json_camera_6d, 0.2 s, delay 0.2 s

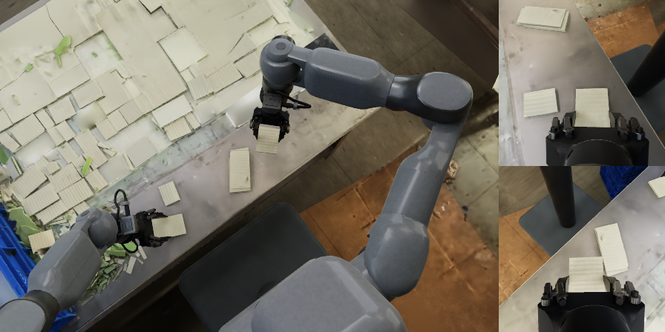R 52 -76 1334, -4 52 85, -99 -13 3, 60. L -236 176 1381, 46 7 89, 22 96 -19, 58. Camera 1400, 0 -19 -98
{"right": {"position": [0.052, -0.076, 1.334], "rotation": [-0.128, 0.844, -0.521, -0.991, -0.131, 0.031], "gripper": 0.060}, "left": {"position": [-0.236, 0.176, 1.381], "rotation": [0.862, -0.276, -0.424, 0.215, 0.959, -0.186], "gripper": 0.058}}

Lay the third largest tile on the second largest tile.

{"right": {"position": [0.059, -0.084, 1.342], "rotation": [-0.088, 0.848, -0.522, -0.996, -0.092, 0.019], "gripper": 0.049}, "left": {"position": [-0.225, 0.165, 1.362], "rotation": [0.843, -0.348, -0.410, 0.296, 0.937, -0.187], "gripper": 0.047}}
